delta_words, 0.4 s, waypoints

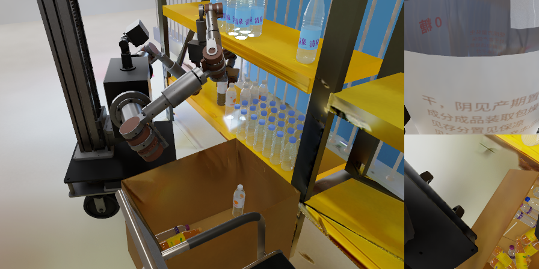R 17 556 1329, 8 99 12, 84 0 -54, 65. L 122 746 1610, -27 21 -94, -96 1 28, 58. Camera 1332, 0 56 83, 100 0 0

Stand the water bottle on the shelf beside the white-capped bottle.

R open 1 L right 15 down 17 away 9 ccw 1 close 40
